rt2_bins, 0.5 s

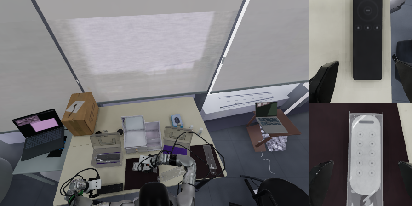R 258 57 61, 8 57 -82, 99 -15 0, 75. L 140 348 55, 3 -44 -90, -100 -6 -1, 66. Camera -46 6 1071, 65 -4 -76, -7 -100 0

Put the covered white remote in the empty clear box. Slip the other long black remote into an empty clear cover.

0 128 131 111 125 129 128 13 127 127 111 132 127 128 46
